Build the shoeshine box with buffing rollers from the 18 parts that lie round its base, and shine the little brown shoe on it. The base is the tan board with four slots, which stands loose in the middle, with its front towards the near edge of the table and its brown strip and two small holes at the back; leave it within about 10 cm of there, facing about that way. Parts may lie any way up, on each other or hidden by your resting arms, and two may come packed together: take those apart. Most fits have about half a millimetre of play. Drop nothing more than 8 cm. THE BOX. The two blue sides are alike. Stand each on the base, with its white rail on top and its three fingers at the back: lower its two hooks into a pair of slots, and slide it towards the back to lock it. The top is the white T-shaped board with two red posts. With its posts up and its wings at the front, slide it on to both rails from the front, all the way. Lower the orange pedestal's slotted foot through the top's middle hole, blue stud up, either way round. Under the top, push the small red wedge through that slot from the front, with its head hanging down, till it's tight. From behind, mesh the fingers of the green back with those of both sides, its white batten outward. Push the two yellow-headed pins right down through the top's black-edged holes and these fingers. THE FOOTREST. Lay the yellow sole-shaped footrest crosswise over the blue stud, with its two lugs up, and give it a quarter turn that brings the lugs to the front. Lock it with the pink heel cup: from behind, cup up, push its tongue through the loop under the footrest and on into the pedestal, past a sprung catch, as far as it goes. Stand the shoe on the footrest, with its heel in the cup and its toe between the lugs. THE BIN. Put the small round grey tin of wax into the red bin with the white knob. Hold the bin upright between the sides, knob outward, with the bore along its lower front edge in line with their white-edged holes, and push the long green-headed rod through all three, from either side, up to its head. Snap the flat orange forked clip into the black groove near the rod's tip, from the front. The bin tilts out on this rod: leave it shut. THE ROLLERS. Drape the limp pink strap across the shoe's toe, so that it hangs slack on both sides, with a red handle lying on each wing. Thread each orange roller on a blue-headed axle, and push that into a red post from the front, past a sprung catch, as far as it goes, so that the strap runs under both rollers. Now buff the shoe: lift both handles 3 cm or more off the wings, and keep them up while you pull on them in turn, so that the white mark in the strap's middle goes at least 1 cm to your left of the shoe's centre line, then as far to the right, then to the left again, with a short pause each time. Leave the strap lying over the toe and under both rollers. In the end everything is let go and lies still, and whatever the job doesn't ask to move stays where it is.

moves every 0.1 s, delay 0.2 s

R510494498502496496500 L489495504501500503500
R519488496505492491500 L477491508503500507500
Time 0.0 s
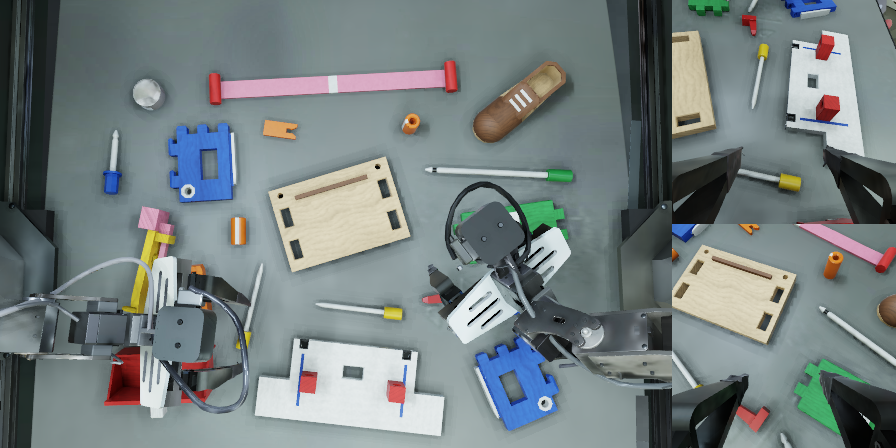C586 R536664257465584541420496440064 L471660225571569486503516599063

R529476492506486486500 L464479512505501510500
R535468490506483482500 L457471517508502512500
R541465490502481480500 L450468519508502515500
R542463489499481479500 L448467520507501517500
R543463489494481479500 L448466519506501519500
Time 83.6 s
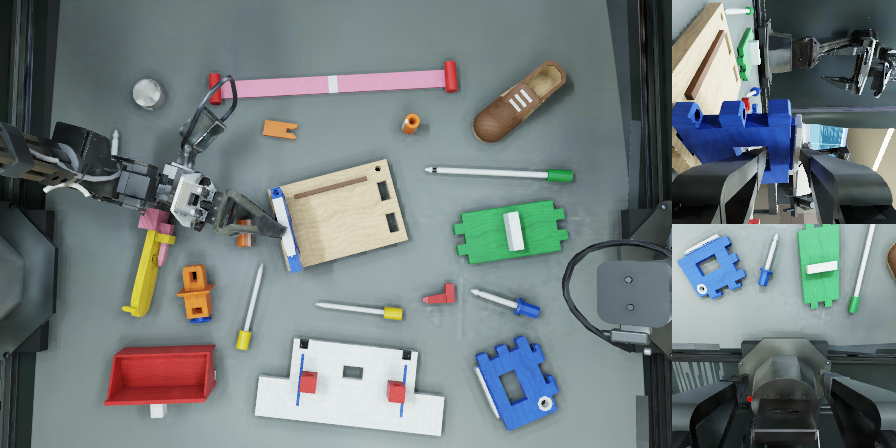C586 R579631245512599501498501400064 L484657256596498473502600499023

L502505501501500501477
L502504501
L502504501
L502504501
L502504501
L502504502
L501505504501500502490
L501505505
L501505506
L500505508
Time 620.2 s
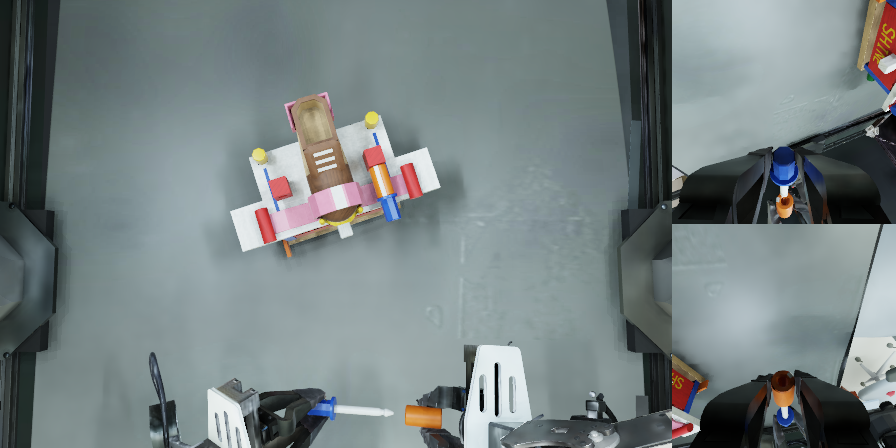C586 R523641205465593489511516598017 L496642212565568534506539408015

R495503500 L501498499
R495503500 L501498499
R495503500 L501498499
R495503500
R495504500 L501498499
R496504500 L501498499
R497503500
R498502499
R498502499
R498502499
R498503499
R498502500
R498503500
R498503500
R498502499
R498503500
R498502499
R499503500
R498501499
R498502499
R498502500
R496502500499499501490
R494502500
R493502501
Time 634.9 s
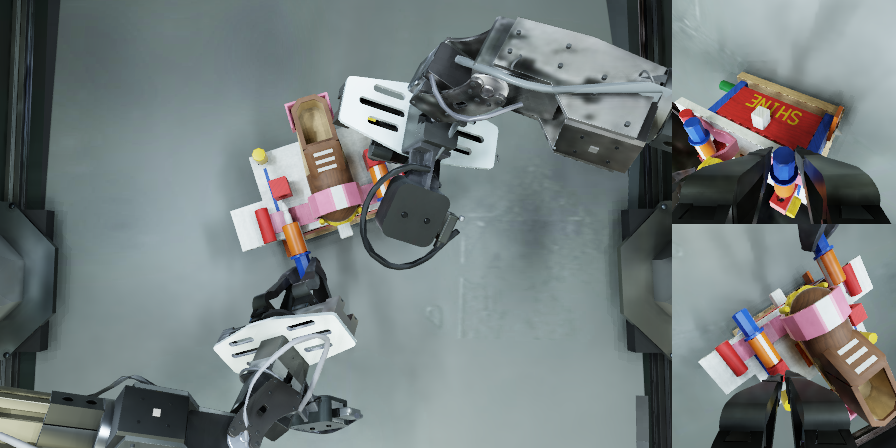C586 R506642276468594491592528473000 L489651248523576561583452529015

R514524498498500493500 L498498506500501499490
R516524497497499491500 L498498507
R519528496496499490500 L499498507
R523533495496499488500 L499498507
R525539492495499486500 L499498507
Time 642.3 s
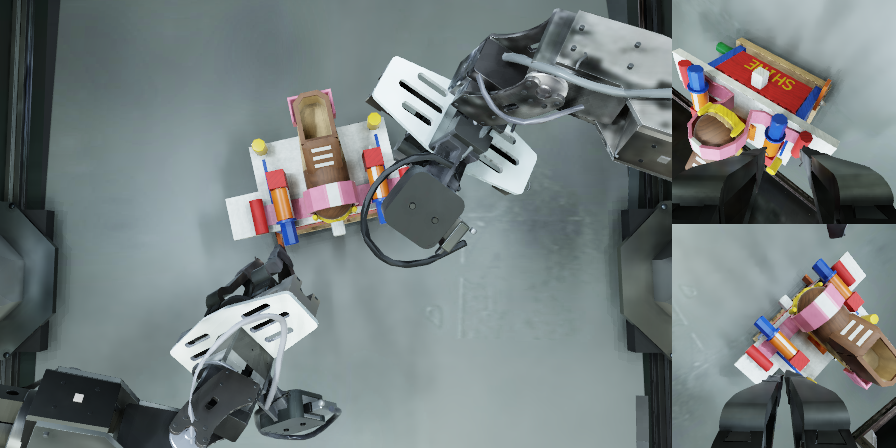C586 R514635274469595491575518436000 L479640250517583554572452550037

R513506495487536498540 L489502509474472484500
R510511495487535498540 L490501507475471484500
R509515495488533498528 L491502507475471485500
R506522497492522499515 L491502508475470485500
R505528498496512499505 L491502508476469486500
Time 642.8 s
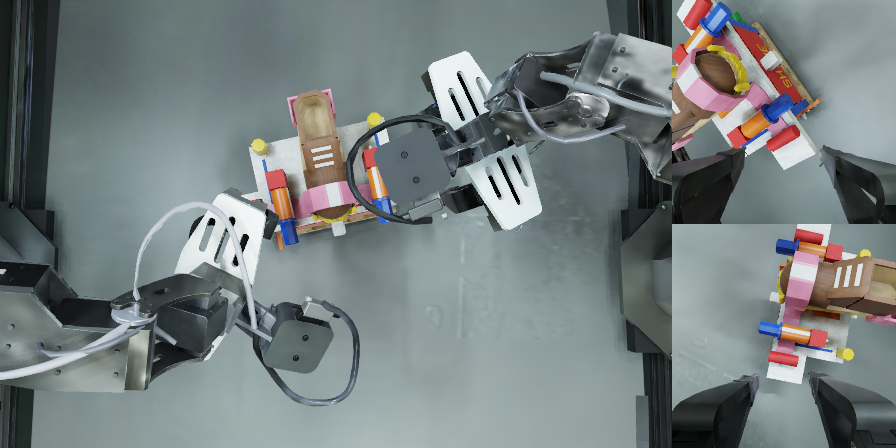C586 R520638273467594491528500404053 L475639254521594527529467590057

R504521500498505499500 L492505508477469487500
R503513500 L493508507478470487500
R500504500500500500500 L495517504484479491500
R498499499 L497524502489486495500
L499520498494494498500
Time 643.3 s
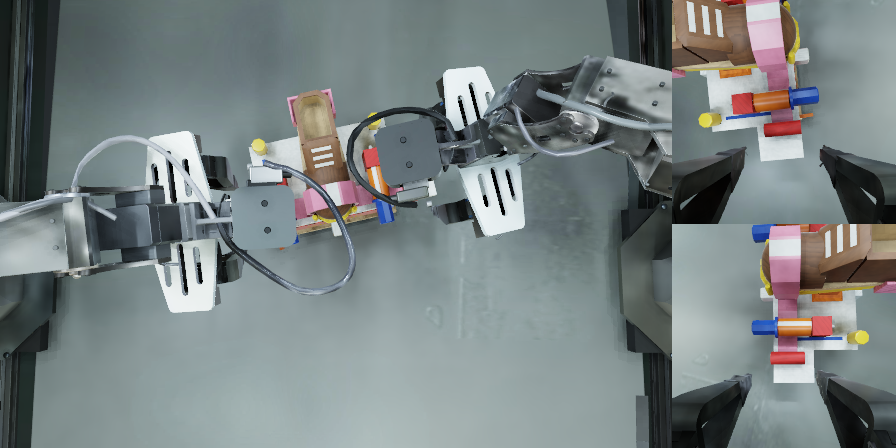C586 R520644273466594491518497402058 L472641258531595509485495599057

L500511497497498500500
L502504497499500500500
L504500497501501499500
L504500498
L503501497
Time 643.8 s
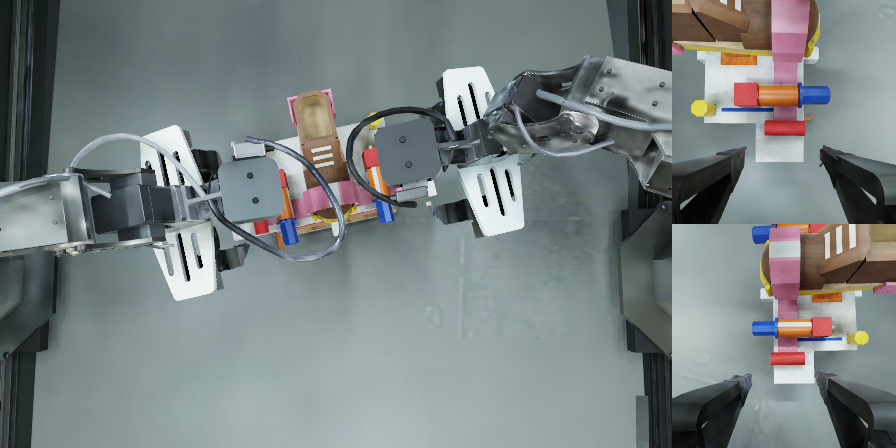C586 R520644273466593491518497402058 L471645259534594506477502597057

L503501497
L504500496
L503501496
L503501496
L503501496
L503501495
L503501495
L503501496
L503501496
L503501496
L503501495
L503501496
L503501496
L503501495
L503501496
L502501497
L502501497
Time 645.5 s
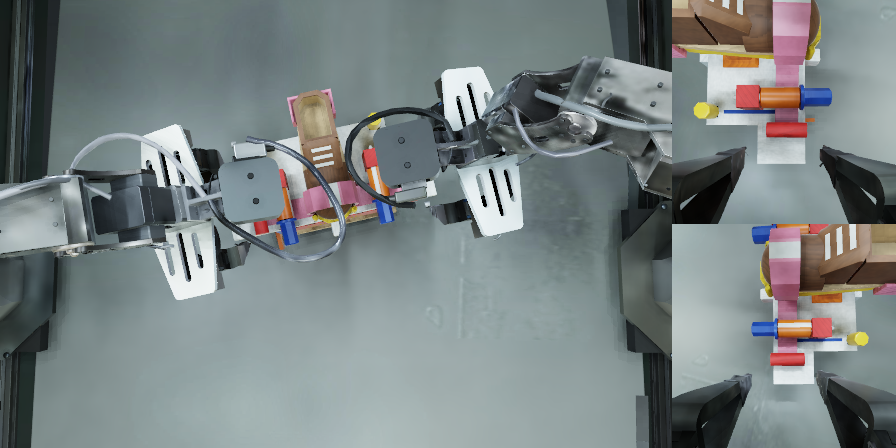C586 R520644273466594491518497402058 L472644259535594507477501597057

L502501497
L502501497
L502501497
L502501497
L502501497
L502501497
R496508500500500501500 L508508495499502498500
R492515500500500502500 L514515494499504497500
R491520499 L513521495499504499500
R494521498 L509523496
R496520497 L506521499
R497519497 L504520501500500501500
R499513497 L502515500
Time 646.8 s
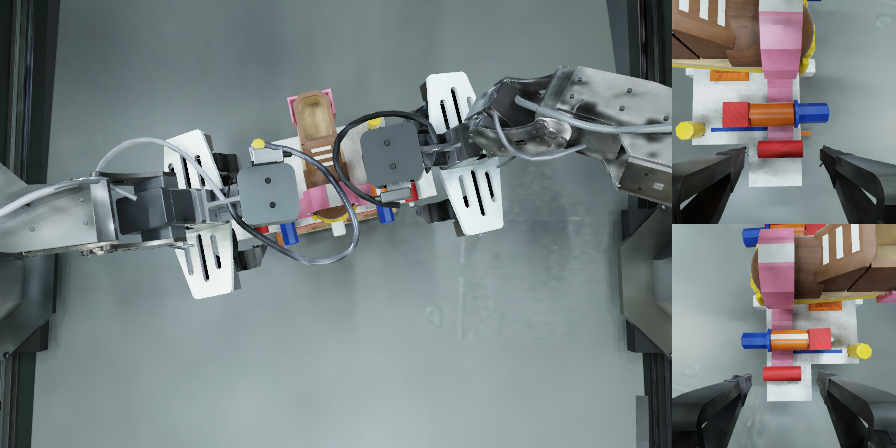C586 R516649274463593492518498402058 L476649259538592506480502598057

R502508497 L500509499
R503504497 L498506498
R503502497 L499503498
R502502498500499499467 L499503499500500501467
R502502498500499499467 L499503498500500501467
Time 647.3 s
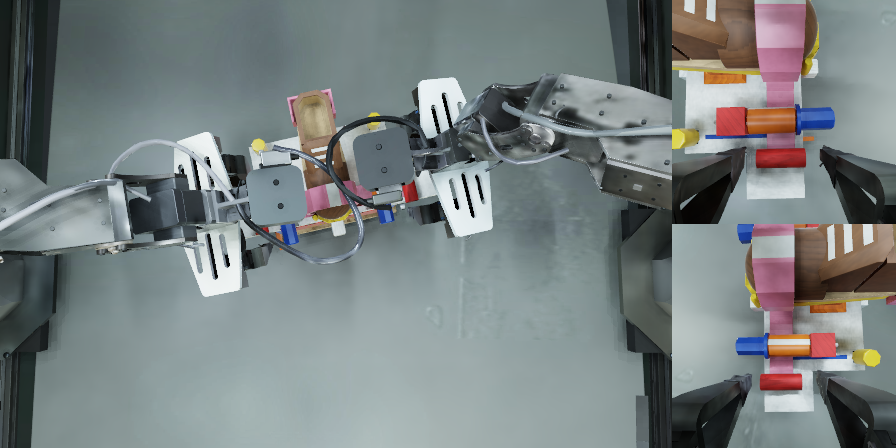C586 R515651274463593492518498402058 L477652259538592506480502598057

R502502498500499499480 L499504498500500501480
R502502498500499499488 L500503498499500501486
R502502499500499499488 L500503498499500501486
R502502499500499500488 L499503497499500501486
R501502499 L499503498
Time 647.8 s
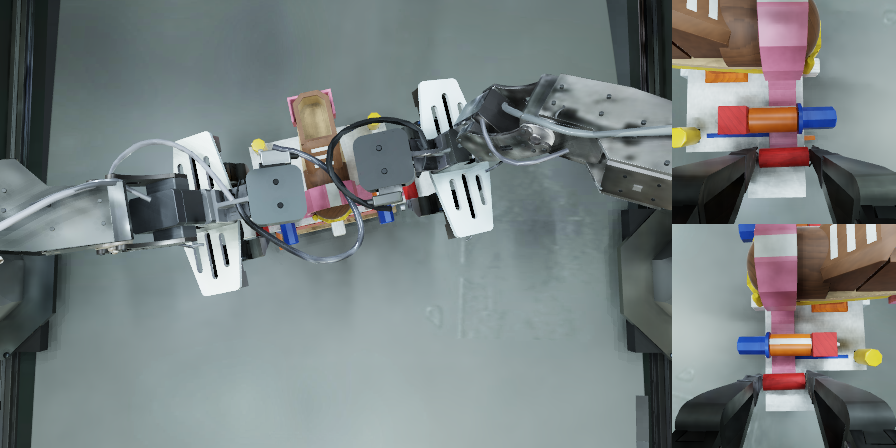C586 R515651274464593492518498402038 L477652259538592507479501598039

R501502499 L499503498
R502502499 L500503498
R502502499 L500503498
R502502499 L500503498
R502502499 L500503498
R502502499 L500503498
R502502500 L499503498
R502502499 L499503498
R502502499 L499503498
R502502500 L500503498
R502502500 L499503498
R503502499 L499503498
R503502500 L500503498
R502502499 L500503498
R503502499 L500503498
R503502499 L499503498
R502502500 L499503498
R502502499 L500503498
R503503499 L499503498
R502502499 L499503498
R502502499 L499503498
R502502500 L499503498
R502502499 L500503498
R503503499 L499503498
R502502499 L500503498
R502502500 L500503498
R502502499 L499503498
R502502499 L499503498
R503501499500501498490 L499504497500500502490
R506501500 L498505497499500503490
R505495501 L497498499499499502490
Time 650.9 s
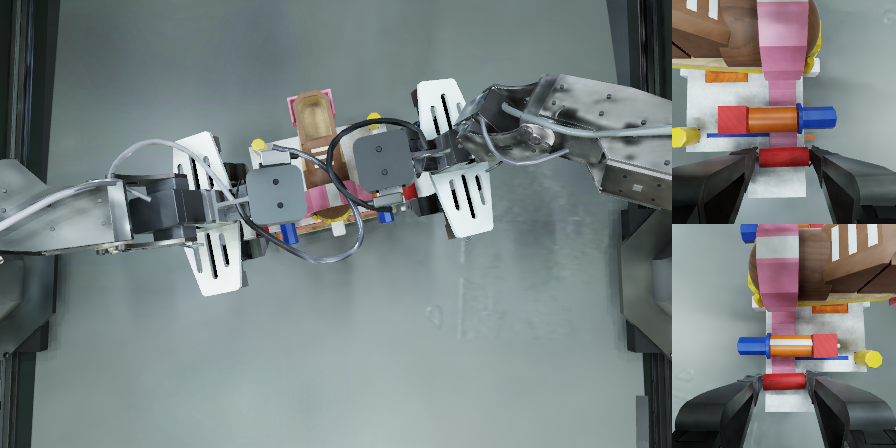C586 R515651273463593492519498402038 L477652259537592507479501598039

R503490502 L497491502
R501481503 L498483503
R498475504 L501475504
R496472503 L503474504
R495473501 L506474503
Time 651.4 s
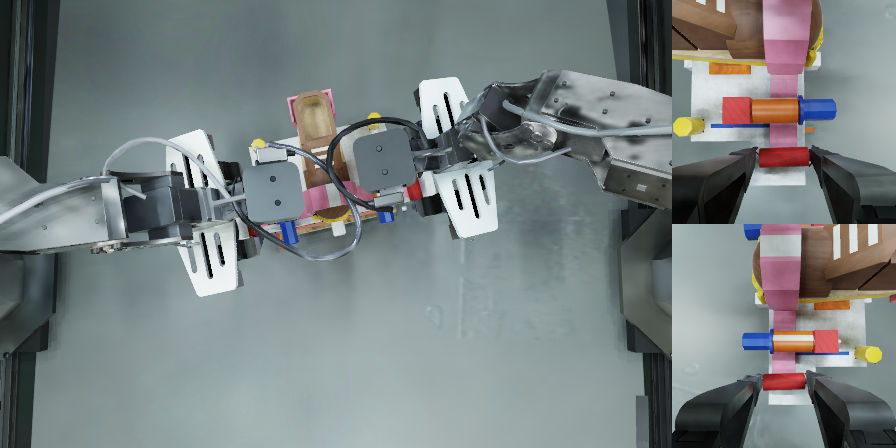C586 R516649273466594491519497402038 L475649259534594506478502598039

R494479501501500500490 L506475502
R494486499 L505476501500499499490
R493493499 L502476501
R494500499 L500476500
R497506499 L499479499
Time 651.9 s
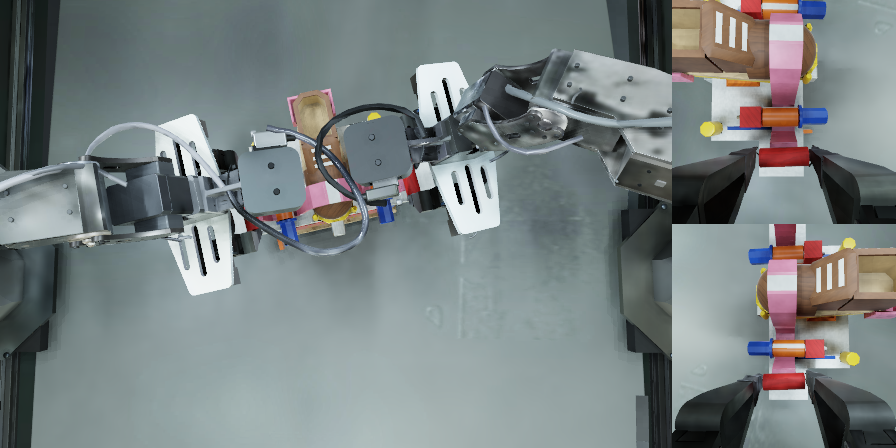C586 R514641273466594491519498402038 L476640260534594506478502597039

R498507499500500500490 L499481500
R499507498 L500486500
R500508498 L501489500
R501505498 L502493500
R501504498 L503495500
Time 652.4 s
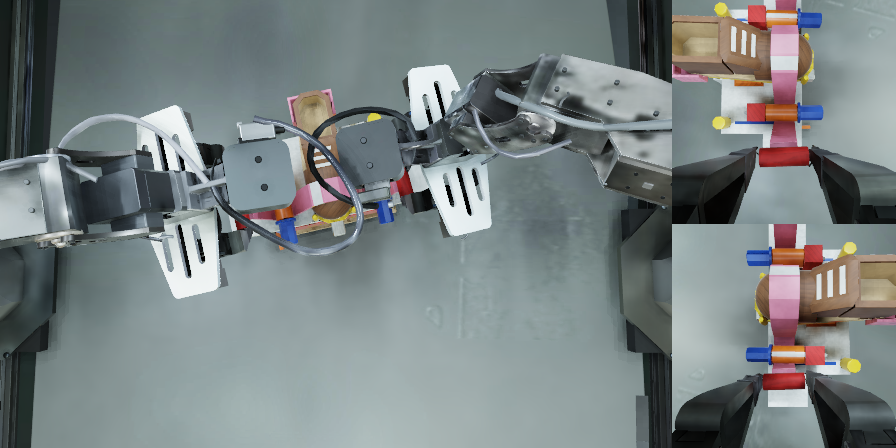C586 R512643273466594491519498402038 L474633260534594507477501597039

R500500499 L503496499
R499497501500501501490 L503497498
R499497501 L502497498
R499497501 L502497498
R499497500 L503497499
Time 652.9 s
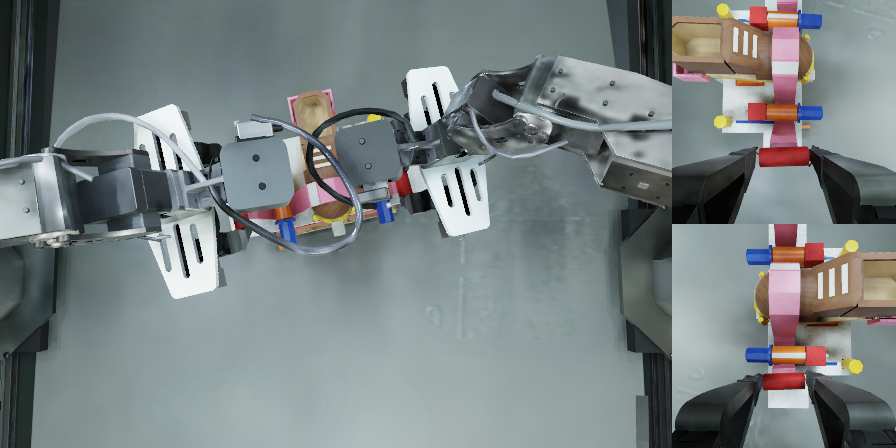C586 R512643273466594491519498402038 L474633260534594507477502597039

R499497501 L503498498
R499497501 L502498498
R500497500 L502498498
R499497501 L502498498
R499497500 L502498498
R500497500 L502498498
R500497500 L502498499
R499497501 L502498499
R499497500 L502499499
R500497500 L502498499
R500497501 L502498499
R500497500 L502499498
R499497501 L502498498
R499497500 L501498499
R500497500 L502499498
R499497501 L502499499
R500498500 L502499499
R500497500 L502498499
R500497500 L502499499
R500497500
R500497500 L502498498
R499497500 L502499499
R499497500 L502499499
R500497500 L502499498
R500493501 L503499498500502500490
R500490502 L504501498500503500490
R501487503 L503507498
R502484502 L503512499500501501490
R504481503 L504518500
R506479504 L504522499
